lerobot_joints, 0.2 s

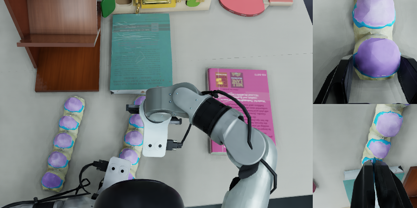R joints -113 -40 102 20 0 -36 58, 325 -32 101, 17 8 -98, 1 100 9, 3. L joints -39 42 -66 -42 -90 23 82, 214 33 12, 62 -19 -76, -30 -95 0, 45. Camera 17 -2 854, 42 -5 -91, -3 -100 5
{"right_j1.pos": -112.9, "right_j2.pos": -39.9, "right_j3.pos": 101.9, "right_j4.pos": 19.8, "right_j5.pos": -0.1, "right_j6.pos": -36.5, "right_j7.pos": 58.1, "right_grip.pos": 4, "left_j1.pos": -39.1, "left_j2.pos": 42.0, "left_j3.pos": -66.2, "left_j4.pos": -41.8, "left_j5.pos": -90.2, "left_j6.pos": 22.6, "left_j7.pos": 81.6, "left_grip.pos": 55}

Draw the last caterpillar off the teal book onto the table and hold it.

{"right_j1.pos": -112.8, "right_j2.pos": -40.6, "right_j3.pos": 102.8, "right_j4.pos": 17.0, "right_j5.pos": -9.5, "right_j6.pos": -45.2, "right_j7.pos": 54.0, "right_grip.pos": 0, "left_j1.pos": -39.2, "left_j2.pos": 41.9, "left_j3.pos": -66.2, "left_j4.pos": -41.7, "left_j5.pos": -91.3, "left_j6.pos": 22.8, "left_j7.pos": 82.4, "left_grip.pos": 48}
